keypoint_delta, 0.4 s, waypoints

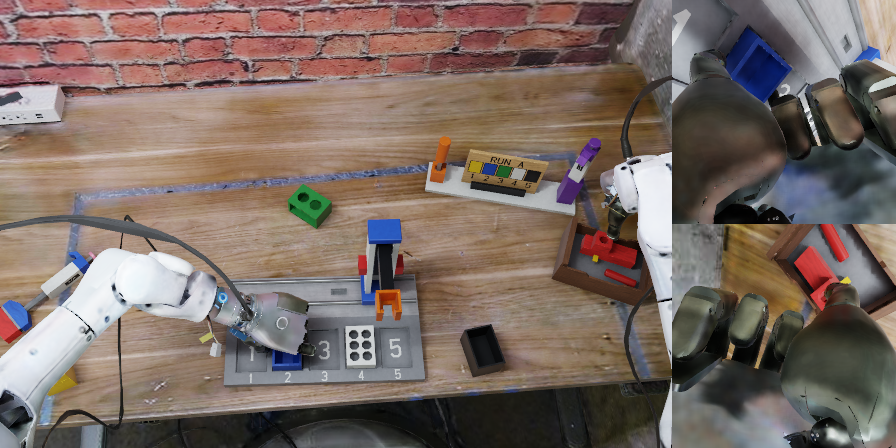R 495 997 575, 21 95 -24, -33 -17 -93, 42, tips -3 -135 247, -1 -186 249, 12 -136 156, 36 -137 149, 50 -146 133. L -89 1101 391, 0 97 25, 100 -1 4, 57, tips -47 138 231, -46 207 228, -16 150 130, 6 152 125, 21 164 111. Camera 1134, 0 87 50, 100 0 0

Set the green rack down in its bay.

R500500500502501504499500495t500500500i500500500 L501500500519500501477500499t497492500i497509500l500500500
